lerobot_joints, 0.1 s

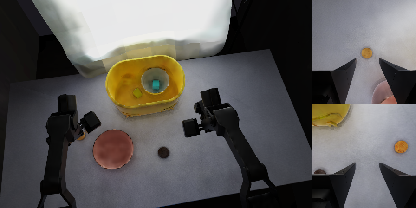R joints 6 118 95 -52 0 0, 453 -203 62, 25 2 -97, 10 -99 1, 57. L joints 1 126 108 -60 -6 -27, 478 278 61, 21 11 -97, 48 -88 0, 56. Camera 149 20 996, 41 -5 -91, -12 -99 0
{"right_j1.pos": 5.8, "right_j2.pos": 118.4, "right_j3.pos": 95.5, "right_j4.pos": -52.3, "right_j5.pos": 0.5, "right_j6.pos": 0.2, "right_grip.pos": 67, "left_j1.pos": 1.1, "left_j2.pos": 126.3, "left_j3.pos": 108.1, "left_j4.pos": -59.5, "left_j5.pos": -6.2, "left_j6.pos": -26.6, "left_grip.pos": 65}

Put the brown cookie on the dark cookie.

{"right_j1.pos": -1.5, "right_j2.pos": 124.4, "right_j3.pos": 105.2, "right_j4.pos": -56.0, "right_j5.pos": 0.5, "right_j6.pos": 0.2, "right_grip.pos": 66, "left_j1.pos": 1.1, "left_j2.pos": 126.3, "left_j3.pos": 108.2, "left_j4.pos": -59.5, "left_j5.pos": -6.2, "left_j6.pos": -26.6, "left_grip.pos": 65}
